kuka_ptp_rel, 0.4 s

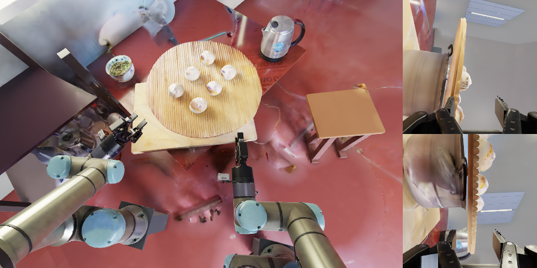R joints 101 -99 150 -53 87 -86, 410 -78 192, 97 24 2, -1 -6 100, 53. L joints 97 -101 150 -61 -230 -103, 396 315 234, 83 -55 15, -5 18 98, 59. Camera 138 -71 884, 34 18 -92, 23 -97 -11

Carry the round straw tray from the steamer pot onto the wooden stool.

R: PTP_REL {A1 0.08, A2 0.05, A3 -0.04, A4 0.00, A5 0.10, A6 -0.02}
R: GRIP(52.1)
L: PTP_REL {A1 -9.68, A2 -4.68, A3 -0.96, A4 14.05, A5 -14.67, A6 13.18}
L: GRIP(52.9)
